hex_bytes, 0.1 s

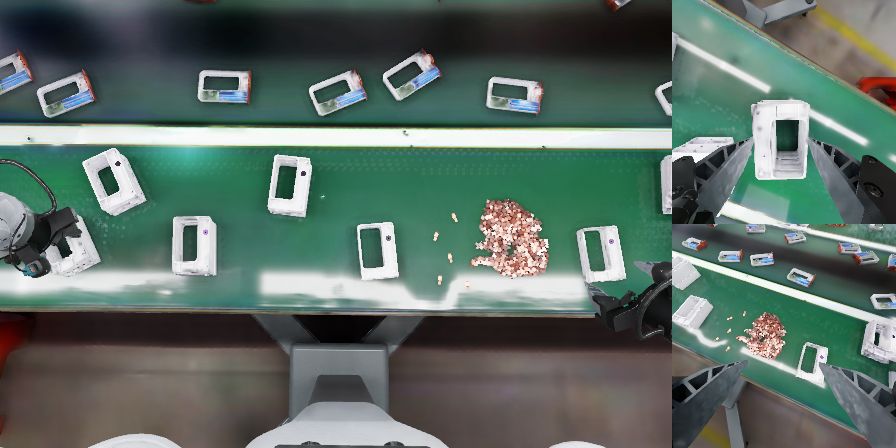R 414 819 74, -20 84 51, 93 0 36, 82. L -476 936 145, 0 100 0, -88 0 -47, 63. Camera 1000, 0 98 18, 100 0 0

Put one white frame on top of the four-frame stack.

80080080080080080001E7FA7FF7FB8008008005E5
